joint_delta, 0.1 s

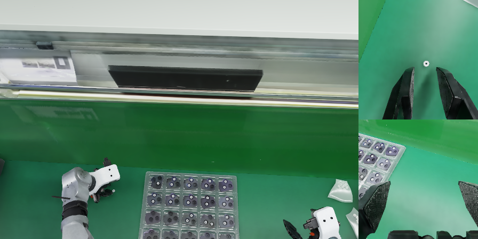R joints -3 -44 -48 -38 -3 81 84, 229 -273 156, 72 35 -60, 38 -92 -8, 82. L joints -63 62 -60 55 -22 2 -73, 325 274 30, 16 -35 -92, -91 -42 1, 25. Camera 28 36 1013, 50 3 -87, 4 -100 -1

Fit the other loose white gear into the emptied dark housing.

L500500496497504504500501
